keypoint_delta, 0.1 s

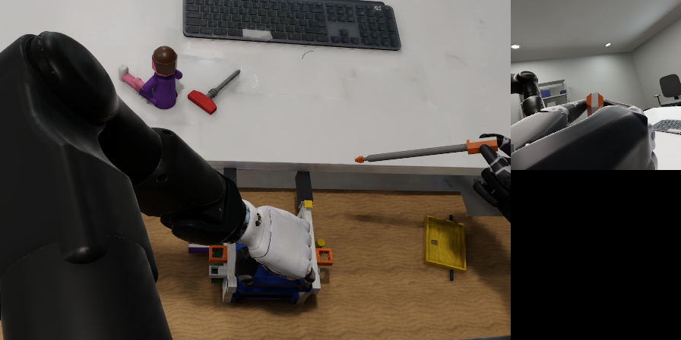R 368 516 442, -80 -46 39, 30 25 92, 17, tips -22 94 166, -23 134 173, -27 102 120, -46 104 116, -64 103 111. L 133 718 322, 3 100 -4, 100 -3 2, 64, tips -7 78 167, -6 156 177, 7 99 121, 26 105 118, 44 109 116. Camera 713, 12 81 58, 99 -14 0

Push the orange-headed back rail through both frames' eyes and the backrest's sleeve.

R503526485518500537508498505t500500500i500500500 L500500500456501500545498501t500500500i500500500m500500500l500500500
